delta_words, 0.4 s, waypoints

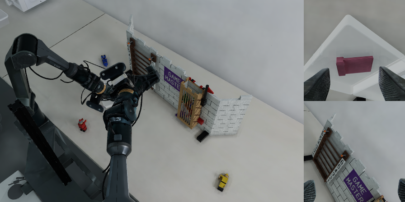R -47 633 591, 17 32 93, 85 -53 3, 100. L -197 981 788, 21 89 41, -89 0 45, 60. Camera 1010, -1 79 61, 100 1 0

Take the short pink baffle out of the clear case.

R away 1 tipleft 1 L right 2 down 14 away 5 tipaway 0 open 1
